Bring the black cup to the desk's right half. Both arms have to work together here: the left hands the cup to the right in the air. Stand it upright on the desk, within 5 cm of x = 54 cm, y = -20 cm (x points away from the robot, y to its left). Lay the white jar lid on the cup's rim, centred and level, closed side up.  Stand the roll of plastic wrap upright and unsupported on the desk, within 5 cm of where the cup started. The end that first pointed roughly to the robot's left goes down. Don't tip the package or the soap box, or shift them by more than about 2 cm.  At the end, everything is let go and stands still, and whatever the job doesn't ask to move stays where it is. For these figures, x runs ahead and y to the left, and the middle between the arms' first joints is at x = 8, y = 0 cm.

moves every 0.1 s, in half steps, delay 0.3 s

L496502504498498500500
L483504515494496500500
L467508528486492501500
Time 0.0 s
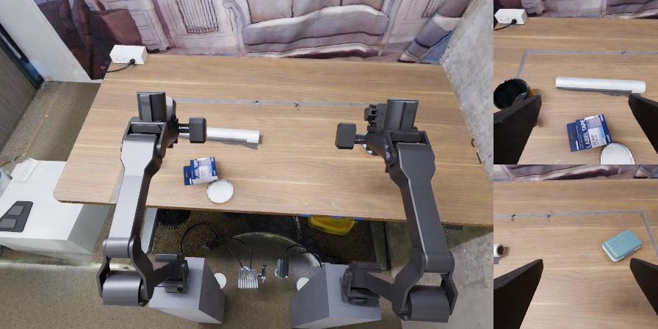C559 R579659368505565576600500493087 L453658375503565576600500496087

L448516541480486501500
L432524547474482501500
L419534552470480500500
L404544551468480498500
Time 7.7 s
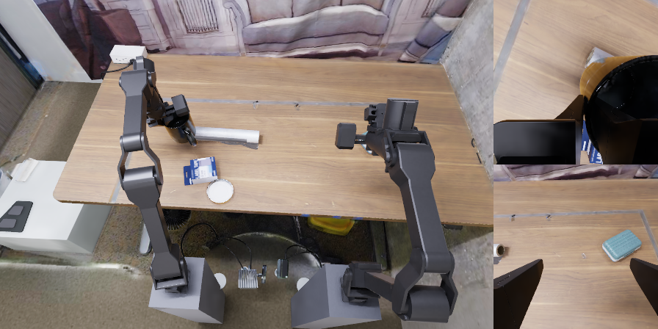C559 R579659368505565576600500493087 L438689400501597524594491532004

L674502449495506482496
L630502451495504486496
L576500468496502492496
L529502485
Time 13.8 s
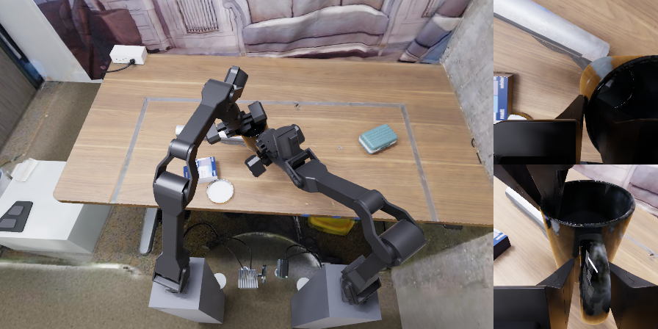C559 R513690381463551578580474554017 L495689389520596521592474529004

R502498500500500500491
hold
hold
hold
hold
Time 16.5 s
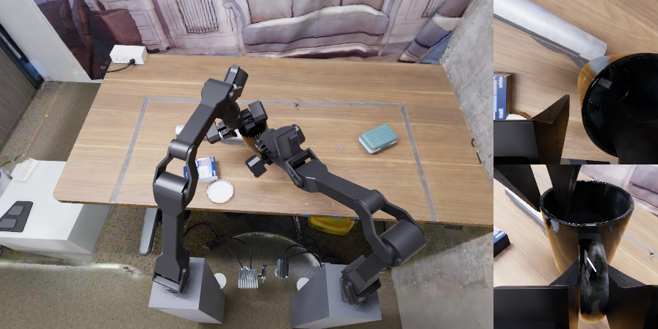C559 R513690381463551578580474555010 L496688389521595521592473528031

L490480501
L490482501
L490478501
L490474499
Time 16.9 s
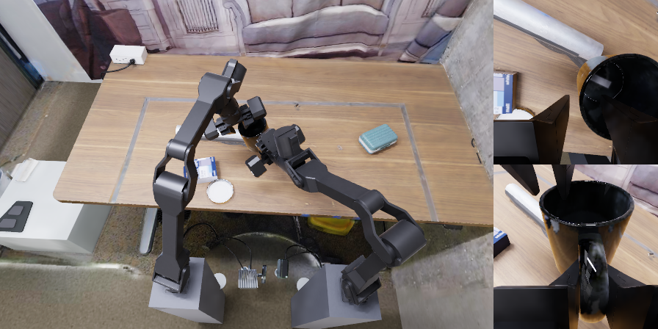C559 R513690381463551578580474555010 L495682388521595521592473528031

L490474499
L490482501
L492492502
L496502502
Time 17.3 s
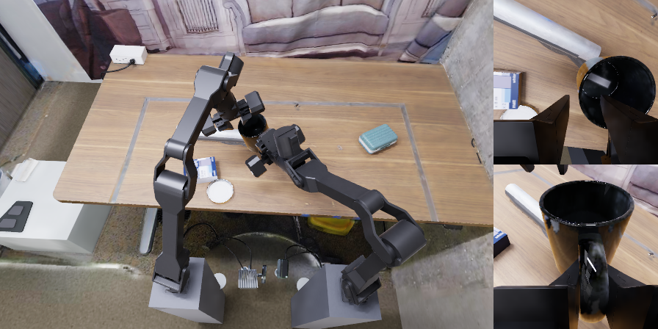C559 R513690381463551578580474555010 L493677388521595521592473528031

L498504502
L498504500
L498504502
L496504502
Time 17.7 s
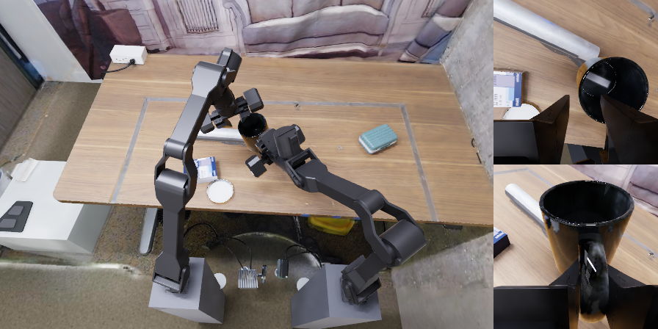C559 R513690381463551578580474555010 L492675388521595521592473528031

L498506500
L498506502
L496504502
L498504502
hold
L496504502
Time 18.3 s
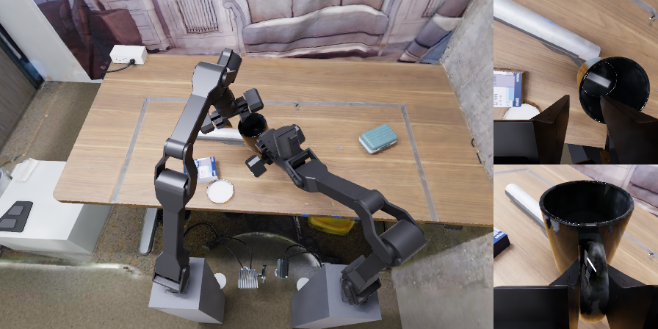C559 R513690381463551578580474555010 L492675388521595521592474528031

L498504502
L496504502
L498504502
L496504502
R522508509500508504491 L498504502
R586524528499530512491 L498504502
R660548538495554522491 L496504500
R710558531496570530491 L498504502
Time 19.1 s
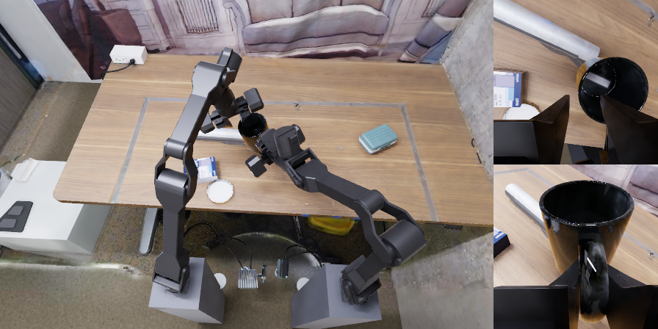C559 R513690381464551578580474554010 L493675388521595521592473528031

R719558511500574532491 L498504500
R688548491501564528491 L498504502
R621532482503542518491 L496504502
R550512489502518508491 L496504502
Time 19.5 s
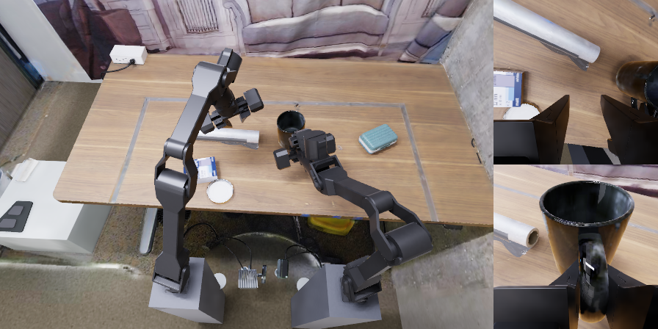C559 R545699387488549587597489520010 L493675388521595521592474528031

R508502498 L496504502
L498504500
hold
L498504502
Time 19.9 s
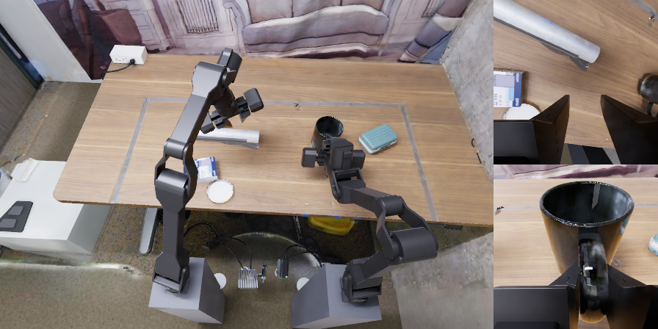C559 R566703385506547588600499493010 L493675388521595521592474528031

L496504502
L496504502
L500504500
L498506502
L498506502
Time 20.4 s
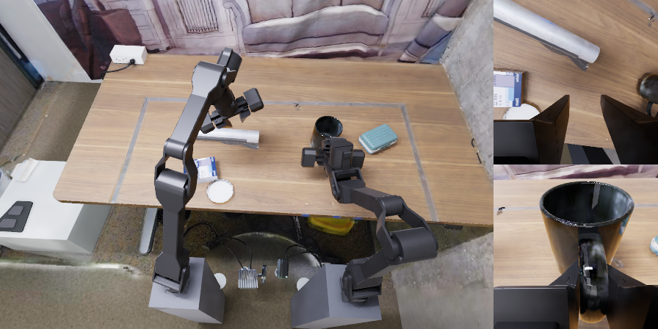C559 R566703385506546588600500494010 L493675388521595521592473528031

L496504502
L498504502
L498504502
L498506502
L498504502
L496506502
L496504502
L498506500
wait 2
L496502502
L496504502
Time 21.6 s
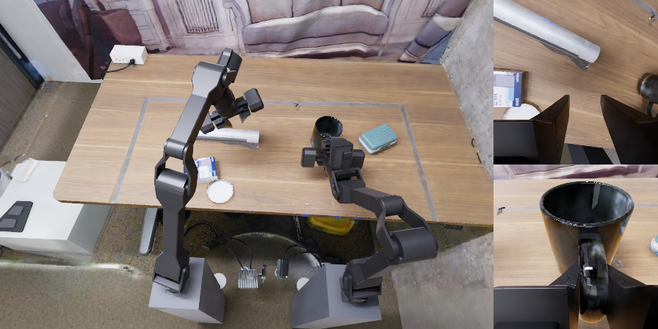C559 R566703385506546588600500494010 L493675388521595521592474528031

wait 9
R500512500
R498524500
R500530498
R500528500
R500518500
R500508500
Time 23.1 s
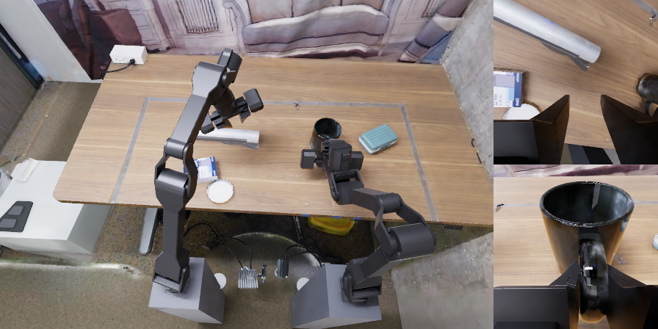C559 R566706385506547588600499494010 L492675388521596521592474528031

hold
R500500500500498500537
R500502498498498500537
R500502500498498500531
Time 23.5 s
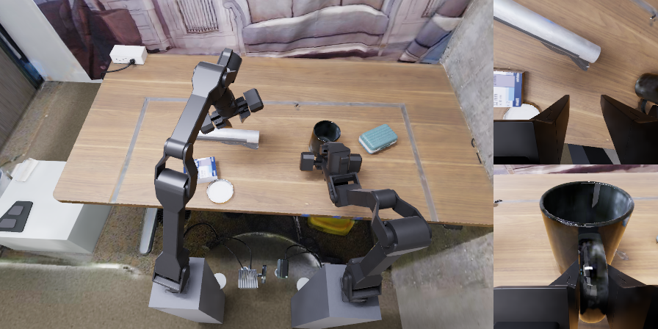C559 R566709385506546589600500494010 L492675388521596521592474528031

R500504498498500500510
hold
R500504498
R500504500
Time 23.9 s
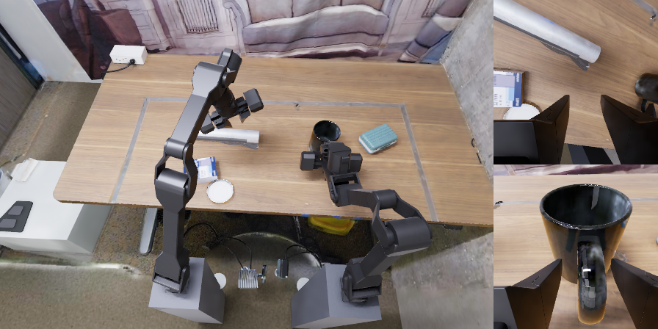C559 R566709386505546589600500494048 L492675388521596521592474528031

R500504498
R499496488
R499490478
R499486474
R501488474
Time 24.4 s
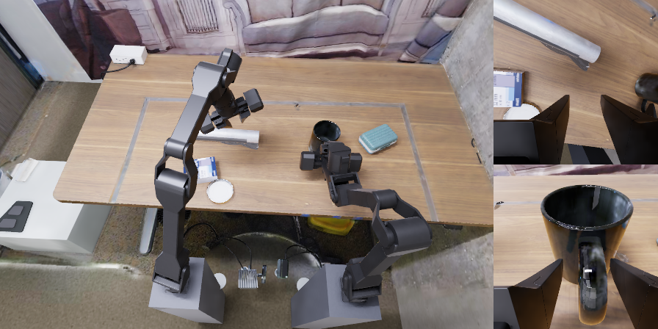C559 R566708385505546589600500495047 L492675388521596521592474528031

R499486474
R499488474
R499492478
R501492478
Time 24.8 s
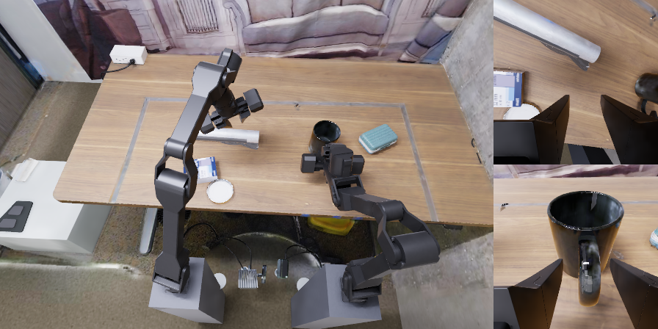C559 R566705381505545589600500495047 L492675388521596521592474528031

R501490474
R499488472
R499488474
R499488474
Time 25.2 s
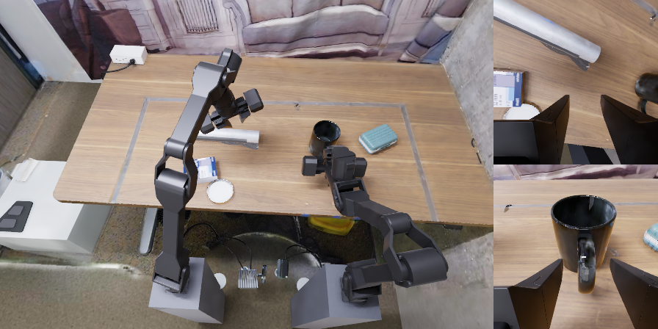C559 R566701377505545589600500495047 L492675388521596521592474528031

R499486474
R501490478
R501500488
R500504496
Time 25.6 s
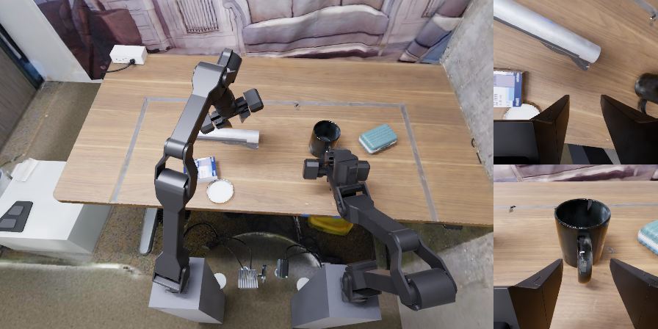C559 R565698372505545589600500495047 L492675388521596521592474528031

R500504498
R502504498
R500504498
R500506498
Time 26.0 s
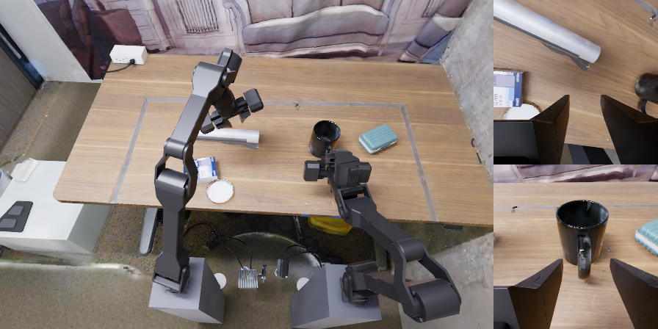C559 R565696370505545589600500495047 L492675388521596521592474528031

R500506498
R500506498
R500504498
R502504498
R502506498
R500504498
R500506498
R500504498
hold
R500506498
R500506498
R500504498
R500504498
R500504498 L500504498
L494508496500504502500
L488518493500506506500
R502506498 L479526487498508508500
R502504500 L475536479499510510500
R500504498 L471544473497512510500
R498504498 L464552468497514512500
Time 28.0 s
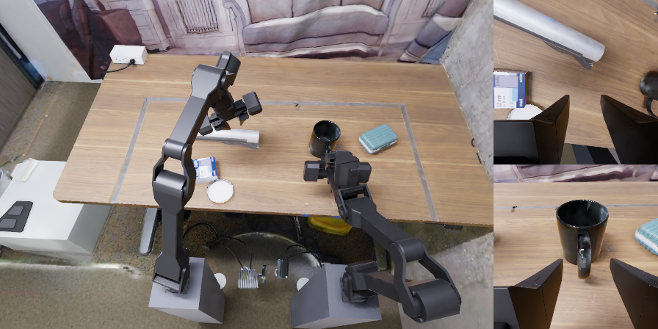C559 R565696370505545589600500495047 L491678387519596520593476526031

L460558460497516514500
R502504500 L458562454497516514500
L457568448495516514500
L457568444495516512500
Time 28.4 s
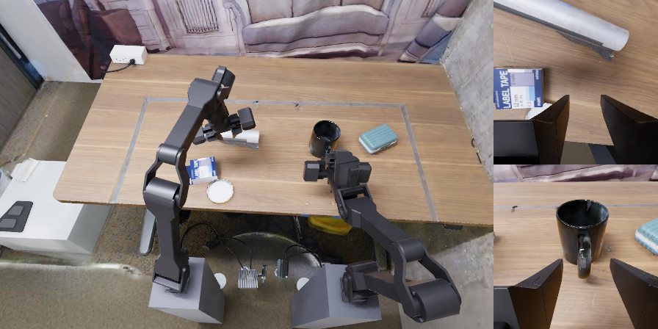C559 R565697370505546589600499495047 L484687381514598516597483518031

L457568440495516512500
L459564438493516512500
L463558440495514510500
L467550444494512508500
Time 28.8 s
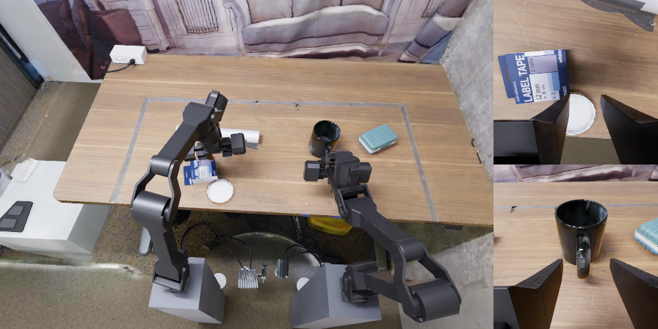C559 R565697370505546589600499495047 L476700370507599512599492507031

L474542453496510506500
L480530465496508506500
L489520479498504504500
L496508490
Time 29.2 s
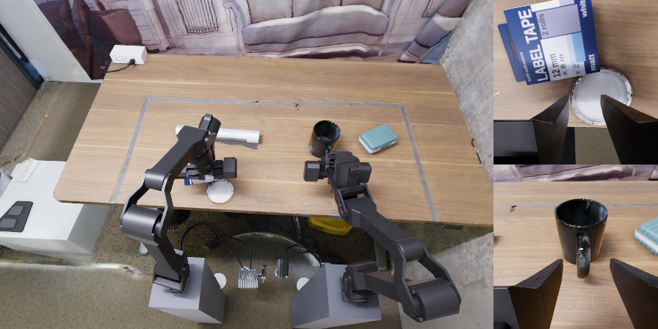C559 R565697370505546589600499495047 L469710358502600507600498498031

hold
hold
hold
hold
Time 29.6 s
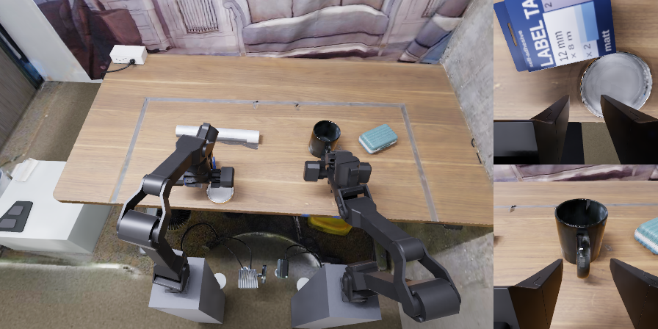C559 R565697370505546589600499495047 L467714354500600506600500495031

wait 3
L500512502
L498524502
L498530502
L500520502
L500520502
L498522504
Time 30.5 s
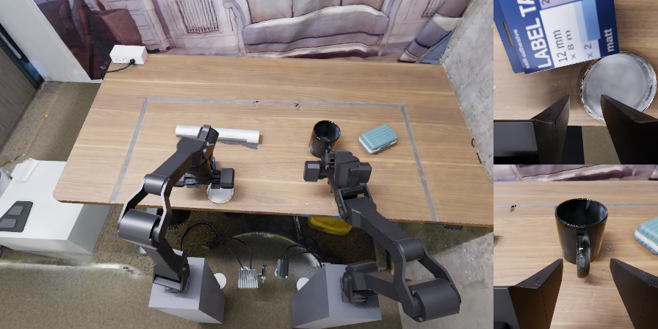C559 R565697370505546589600499495047 L467716354500600506600501495031

L498530504
L500520502
L500508500500502500470
L500500500500502500470
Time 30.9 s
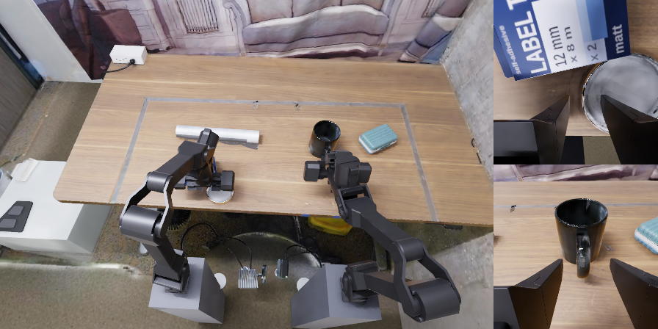C559 R565697370505546589600499495047 L467721355500600506600501495031

L498500500500500500485
hold
hold
hold
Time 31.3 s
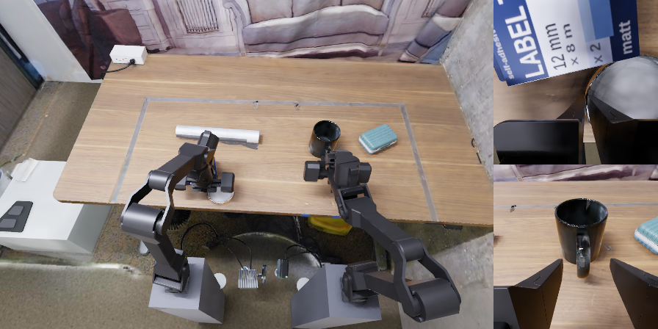C559 R565697370505546589600499495047 L467723355500600506600501494002

L508488500
L514480497
L518476499
L518476499
L514480499
L512482499
